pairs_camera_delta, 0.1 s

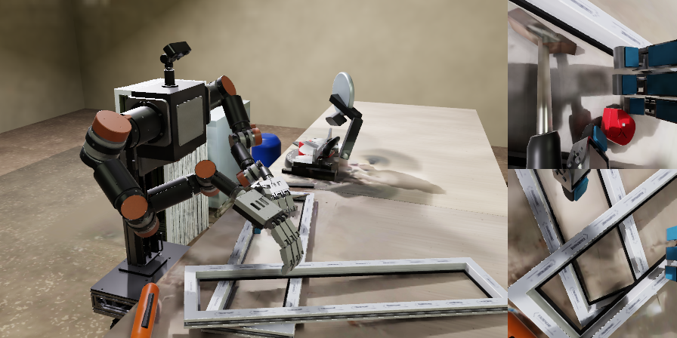R 32 227 1408, -25 84 49, -37 -55 75, 141, tips -101 -33 150, -163 -199 128, -134 -218 125, -104 -235 124. L 82 212 1878, 20 90 39, 68 16 -72, 23, tips -99 65 136, -103 121 138, -59 107 116, -33 121 110. Camera 863, 0 -94 -34

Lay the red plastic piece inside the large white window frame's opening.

R: position x=+0 y=+0 z=+0 grip=+1 thumb thumb_x=-1 thumb_y=+0 thumb_z=+0 index index_x=+0 index_y=+0 index_z=+0 middle middle_x=+0 middle_y=-1 middle_z=+0 ring ring_x=+1 ring_y=+1 ring_z=+1 | L: position x=+0 y=+0 z=-1 rotation rx=+0.1 ry=+0.1 rz=-0.1 grip=+34 thumb thumb_x=-1 thumb_y=-5 thumb_z=+3 index index_x=-5 index_y=+8 index_z=+3 middle middle_x=-19 middle_y=+34 middle_z=+21 ring ring_x=-16 ring_y=+31 ring_z=+23
